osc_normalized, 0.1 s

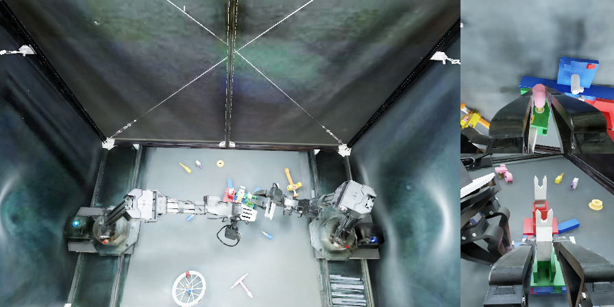R 143 -110 96, 26 93 -27, 96 -27 0, 16. L 94 -87 48, 18 -31 -93, 27 93 -26, 12. Camera -202 5 1269, 43 -2 -90, 2 -100 3

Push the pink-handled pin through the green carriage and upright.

[0.000, 0.000, 0.000, 0.000, 0.000, 0.000, 1.00, 0.020, -0.006, 0.001, 0.000, 0.000, 0.000, 1.00]
